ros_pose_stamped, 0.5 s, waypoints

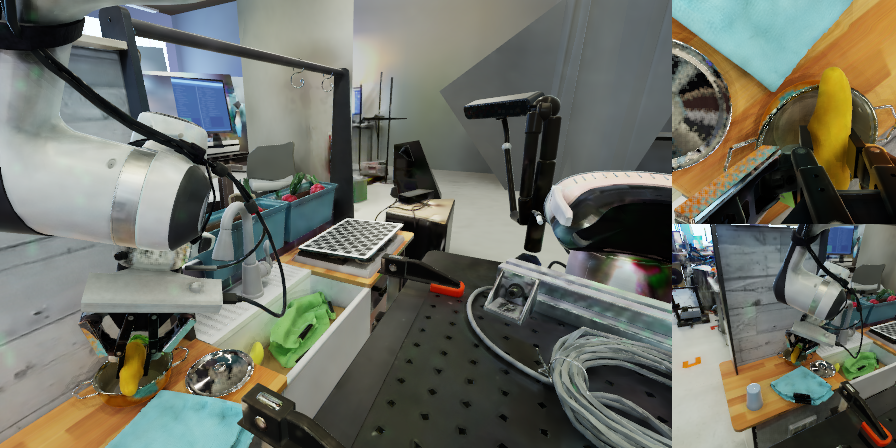R 654 80 39, 20 21 -96, 51 81 28, 24. Camera 220 266 373, 47 -83 -31, -87 -50 0
pose: {position: {x: 0.6536, y: 0.0798, z: 0.0386}, orientation: {x: 0.278, y: 0.949, z: 0.129, w: 0.070}}
gripper: {position: 0.0238}

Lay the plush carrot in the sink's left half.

pose: {position: {x: 0.6214, y: 0.0809, z: 0.1144}, orientation: {x: 0.277, y: 0.949, z: 0.130, w: 0.073}}
gripper: {position: 0.0000}
